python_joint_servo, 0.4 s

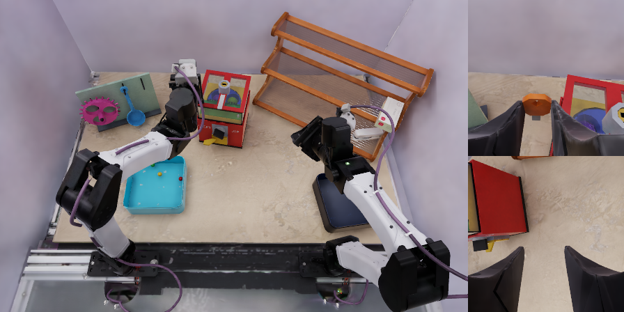R joints 14 63 44 -15 5 47, 332 -212 190, 83 11 -55, -28 -77 -57, 44. L joints -31 98 63 35 -34 0, 485 124 268, 100 5 -1, 5 -100 2, 28. Camera -155 3 963, 48 -2 -88, 0 -100 2
right.servo_j([0.243, 1.094, 0.771, -0.256, 0.092, 0.814])
right.gripper.move(0.044)
left.servo_j([-0.547, 1.712, 1.105, 0.611, -0.600, -0.007])
left.gripper.move(0.028)

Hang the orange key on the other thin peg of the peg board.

right.servo_j([0.761, 1.346, 0.405, 0.718, 0.718, 1.551])
right.gripper.move(0.045)
left.servo_j([-0.349, 1.678, 0.888, 0.702, -0.695, -0.123])
left.gripper.move(0.000)
